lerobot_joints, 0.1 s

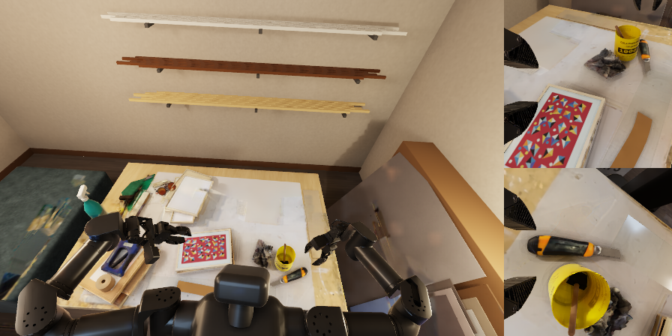R joints -97 -88 102 -111 -18 -10 80, 334 -326 165, -14 35 -93, 87 49 6, 55. L joints -58 109 -52 -118 6 -50 -43, 329 278 314, 30 -59 -75, -33 67 -66, 40. Camera -122 -14 1241, 70 1 -71, 5 -100 4
{"right_j1.pos": -96.9, "right_j2.pos": -87.7, "right_j3.pos": 102.2, "right_j4.pos": -111.0, "right_j5.pos": -17.6, "right_j6.pos": -10.4, "right_j7.pos": 80.1, "right_grip.pos": 52, "left_j1.pos": -57.6, "left_j2.pos": 108.6, "left_j3.pos": -51.8, "left_j4.pos": -118.2, "left_j5.pos": 6.4, "left_j6.pos": -50.3, "left_j7.pos": -42.8, "left_grip.pos": 38}

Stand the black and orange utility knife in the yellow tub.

{"right_j1.pos": -94.0, "right_j2.pos": -86.6, "right_j3.pos": 104.7, "right_j4.pos": -106.9, "right_j5.pos": -15.8, "right_j6.pos": -11.5, "right_j7.pos": 78.2, "right_grip.pos": 54, "left_j1.pos": -57.6, "left_j2.pos": 108.6, "left_j3.pos": -51.8, "left_j4.pos": -118.2, "left_j5.pos": 6.4, "left_j6.pos": -50.3, "left_j7.pos": -42.8, "left_grip.pos": 38}
